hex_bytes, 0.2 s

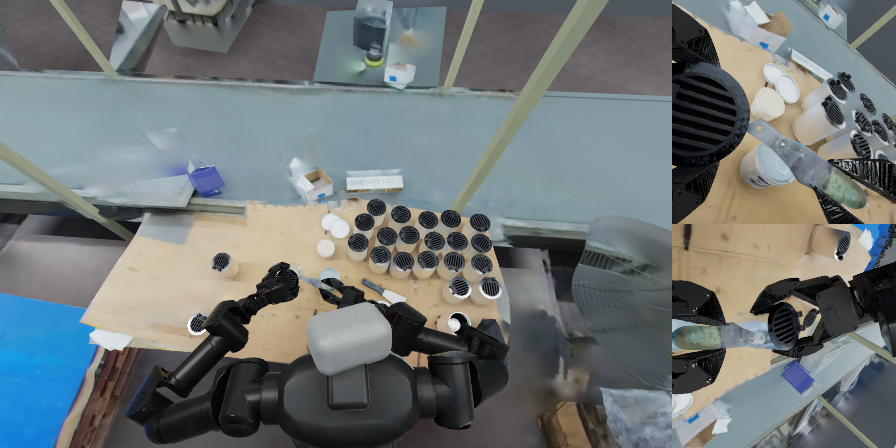R -70 1148 305, -73 46 51, 24 -53 82, 24. L -181 1201 360, 51 62 60, 38 47 -80, 81. Camera 1345, -2 90 43, 100 2 0

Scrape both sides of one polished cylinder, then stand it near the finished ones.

80D7FA80F800800800FFF800800800800800800927
